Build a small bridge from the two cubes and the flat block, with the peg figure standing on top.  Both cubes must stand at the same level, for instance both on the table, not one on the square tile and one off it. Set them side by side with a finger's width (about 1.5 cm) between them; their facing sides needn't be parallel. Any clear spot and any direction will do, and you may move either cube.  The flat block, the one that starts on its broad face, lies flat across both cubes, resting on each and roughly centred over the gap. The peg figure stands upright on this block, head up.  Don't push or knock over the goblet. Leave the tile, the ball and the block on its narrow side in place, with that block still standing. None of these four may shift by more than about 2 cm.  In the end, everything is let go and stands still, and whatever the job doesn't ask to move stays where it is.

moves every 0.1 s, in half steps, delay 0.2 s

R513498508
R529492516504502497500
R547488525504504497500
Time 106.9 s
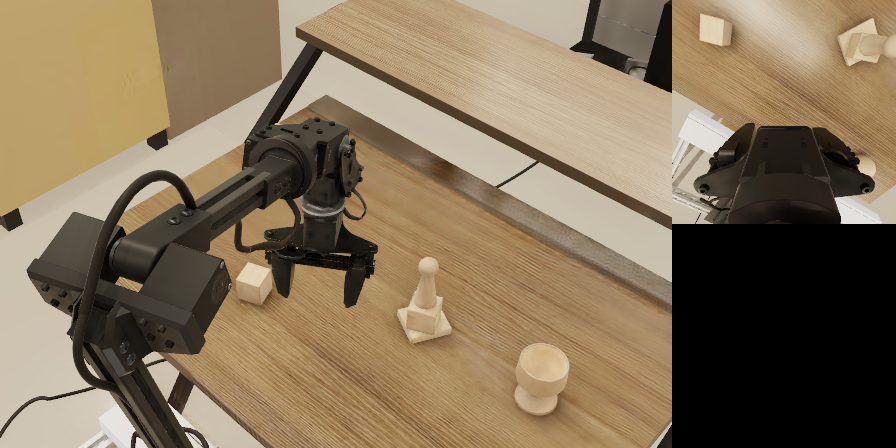C543 R496653392498600496401498516051

R562486533506506497500
R568488532504508497489
R568488530504508497489
R566490532503506495494
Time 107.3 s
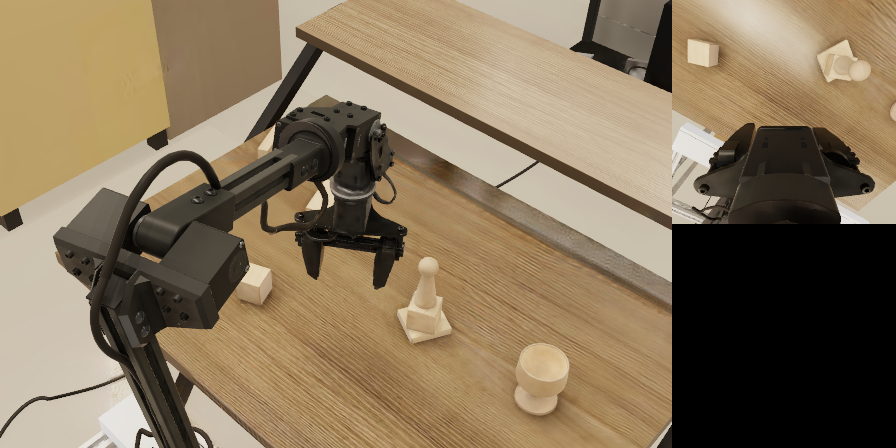C543 R504651397499600499402499518048

R561492529504506497500
R543496517
R536502512
R535502515502502498500
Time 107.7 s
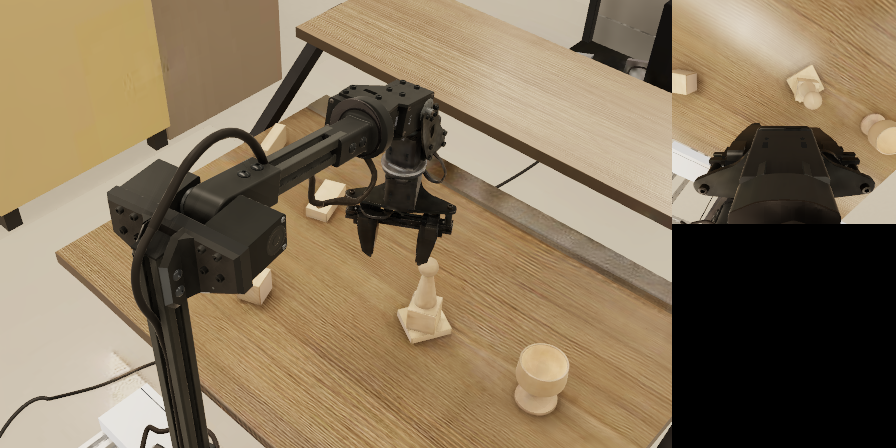C543 R516650403500600500402500522040

R532504513
R526502512504502497500
R519498507
R515502504
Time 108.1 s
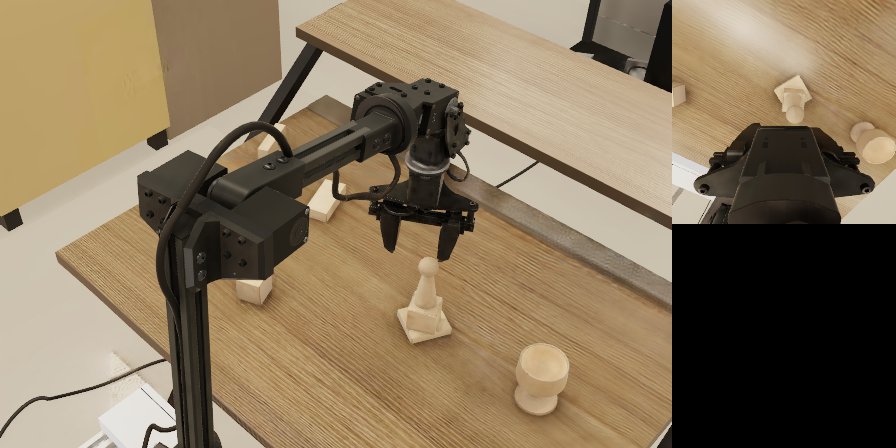C543 R521651406500600500403500523040

R511508502
R509510503
R509510503
R508512501502502498500
